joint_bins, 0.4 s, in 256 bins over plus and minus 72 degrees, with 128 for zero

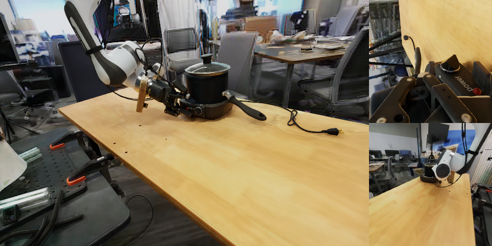R joints 40 42 -24 -122 -81 129 73, 563 -47 58, 39 -83 -41, -11 40 -91, 55. Camera 148 -569 337, 53 72 -45, 78 -62 -9

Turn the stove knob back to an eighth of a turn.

128 128 128 128 128 128 128 158
